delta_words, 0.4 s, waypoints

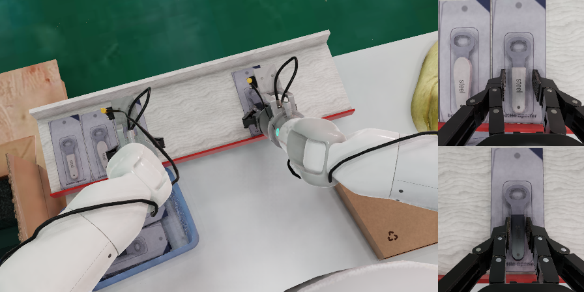R 93 1088 404, -14 86 49, 96 0 28, 20. L -186 1087 322, -18 90 39, 96 7 28, 33. Camera 1201, 0 96 28, 100 0 0

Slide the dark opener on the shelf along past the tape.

R right 29 up 26 away 12 tipaway 0 close 20 L left 2 up 34 near 15 cw 9 open 1
